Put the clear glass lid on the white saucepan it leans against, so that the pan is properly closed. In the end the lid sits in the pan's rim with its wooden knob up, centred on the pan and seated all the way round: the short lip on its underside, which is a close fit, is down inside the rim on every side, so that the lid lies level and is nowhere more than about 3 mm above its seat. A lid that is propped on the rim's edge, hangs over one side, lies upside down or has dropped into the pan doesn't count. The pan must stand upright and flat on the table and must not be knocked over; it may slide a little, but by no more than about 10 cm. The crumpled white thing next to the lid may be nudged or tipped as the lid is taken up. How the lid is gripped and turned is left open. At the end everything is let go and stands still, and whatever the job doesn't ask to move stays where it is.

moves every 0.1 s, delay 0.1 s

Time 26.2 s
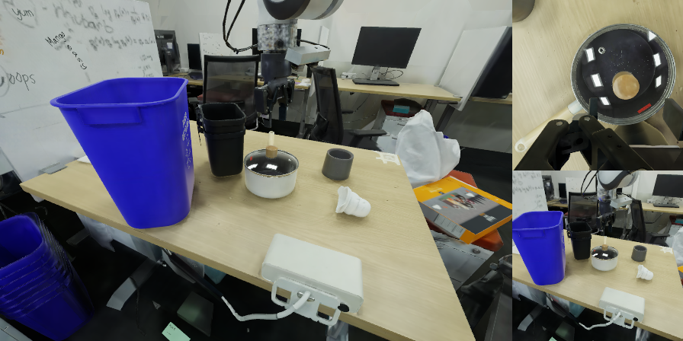C532 R513549389505600500436503423066e597460309

R502506492495500500500
R500503493495500501500
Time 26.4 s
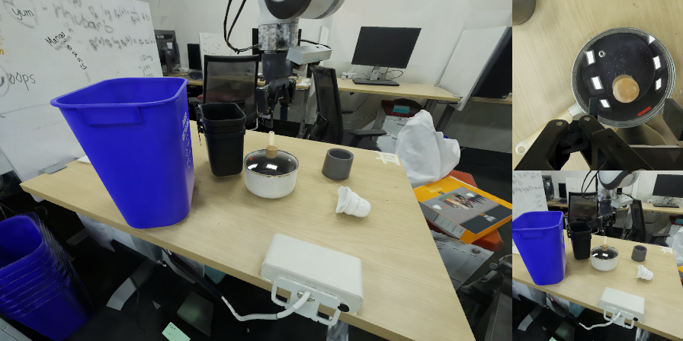C532 R514550388506600499436503423066e597459308

R498500495496500501500
R497499497497500501500
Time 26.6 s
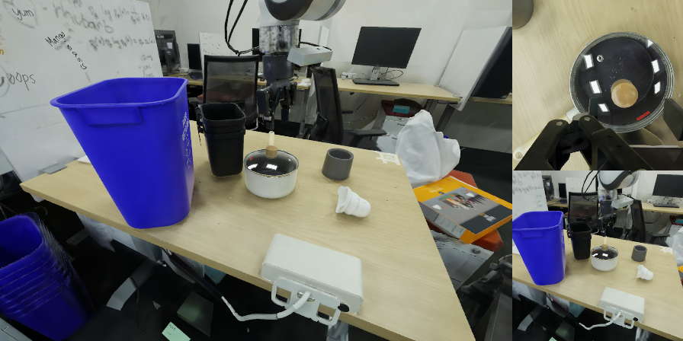C532 R515550387506600497436502424066e597459309

R497499500
R497500501
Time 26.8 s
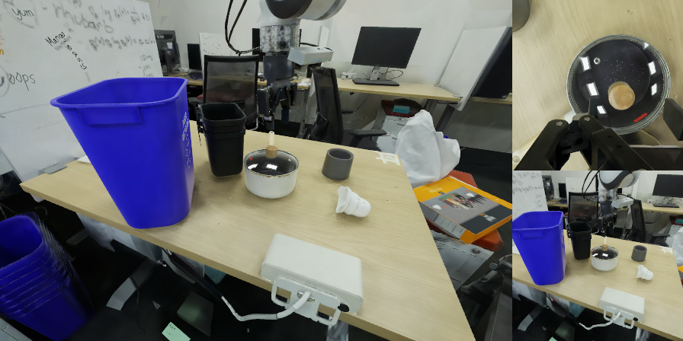C532 R515550386505600496435500424066e598459309

R497500502
R497500503
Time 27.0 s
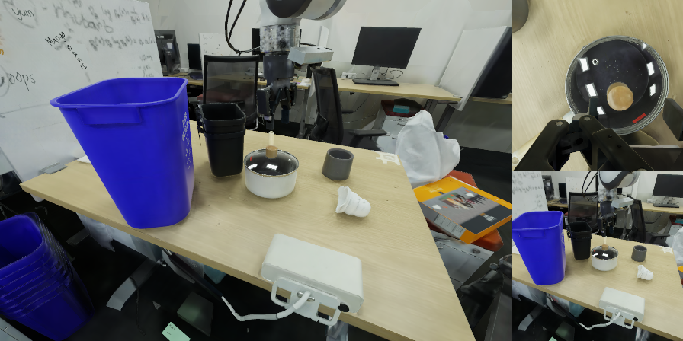C532 R515550386505600495435500424066e598459309

R498500503
R498500503
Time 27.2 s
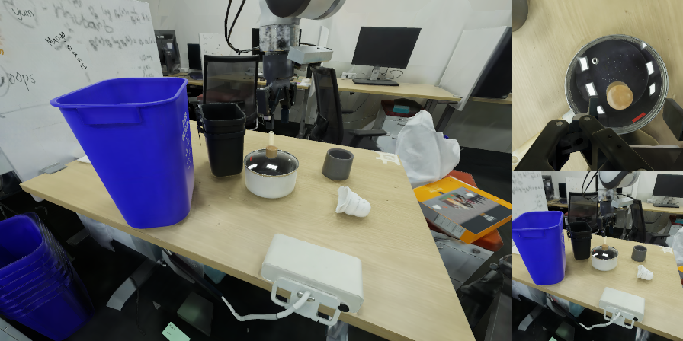C532 R515550386505600495435500424066e598460309

R499501502
hold
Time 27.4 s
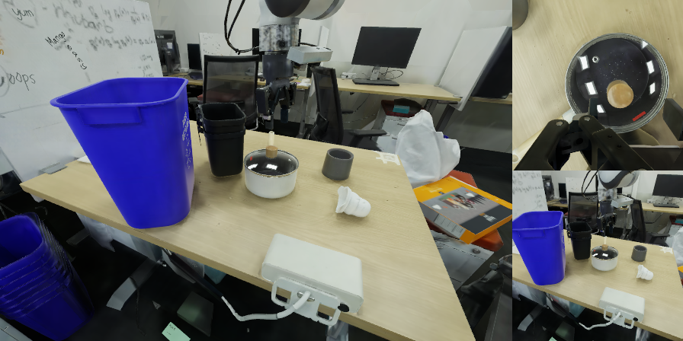C532 R514550387505600495435500424066e597460309

hold
hold
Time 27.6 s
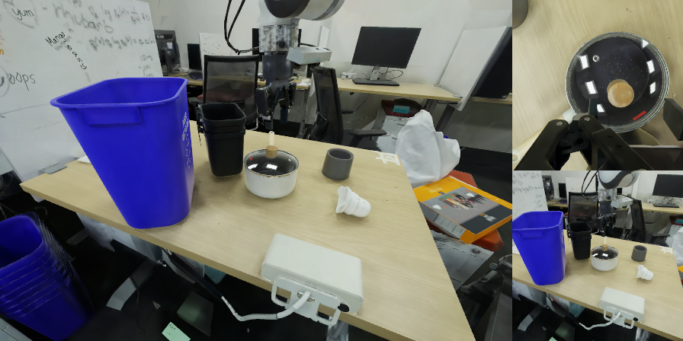C532 R514550387505600495436499423066e597460310

hold
hold
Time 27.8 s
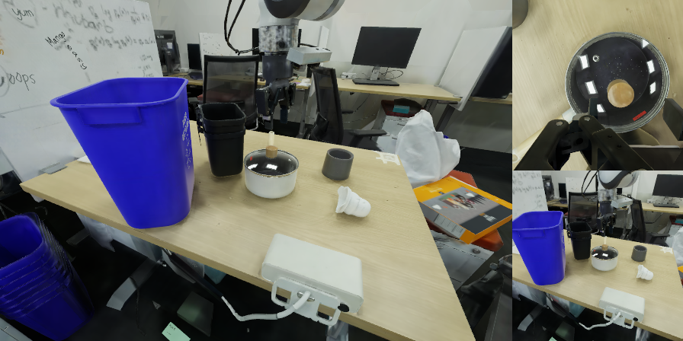C532 R514551387505600495436499423066e597461310

hold
hold
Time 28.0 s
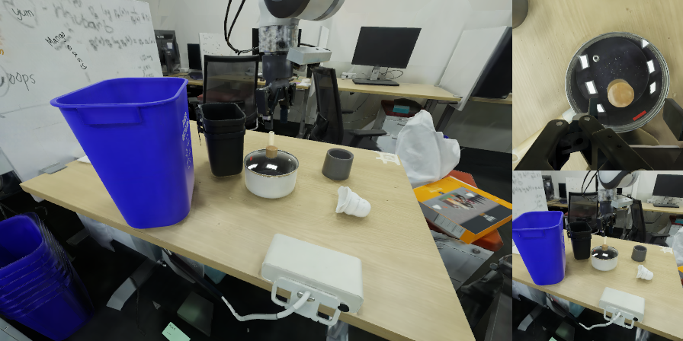C532 R514551387505600495436499423066e597461310

hold
hold
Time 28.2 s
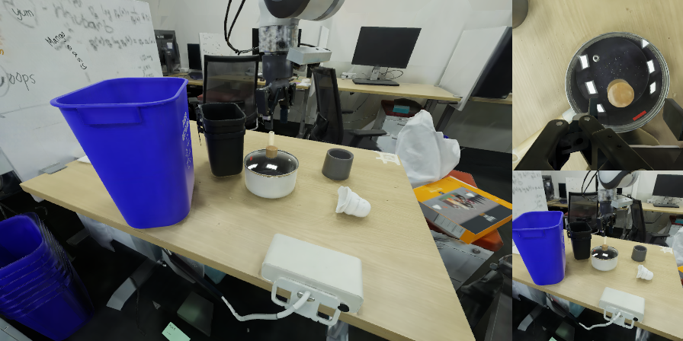C532 R514551387505600495436499423066e597461310

hold
hold
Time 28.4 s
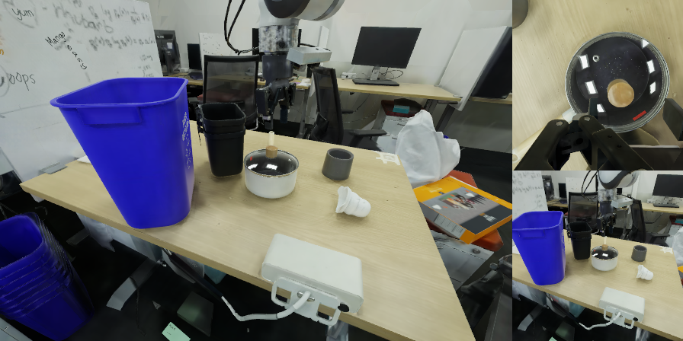C532 R514551387505600495436499423066e597461310

hold
hold
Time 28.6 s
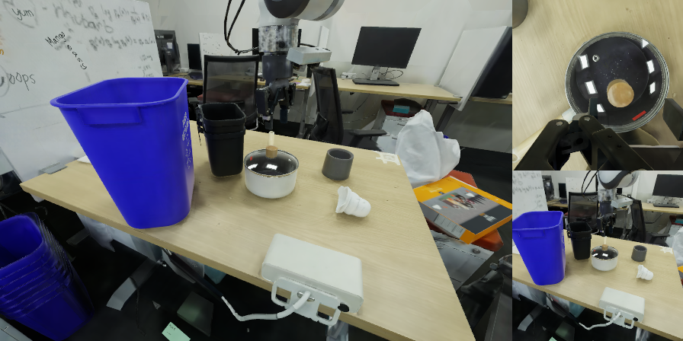C532 R514551387505600495436499423066e597461310

hold
hold
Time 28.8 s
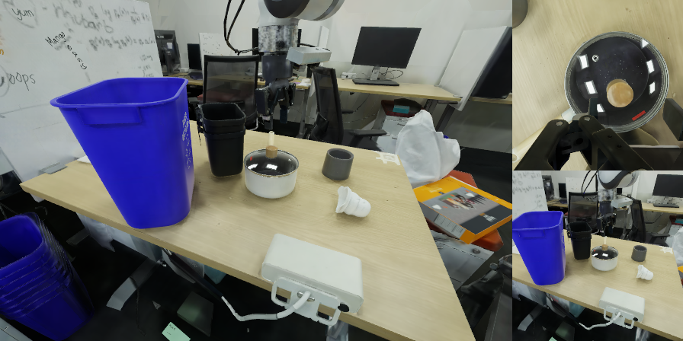C532 R514551387505600495436499423066e597461309

done
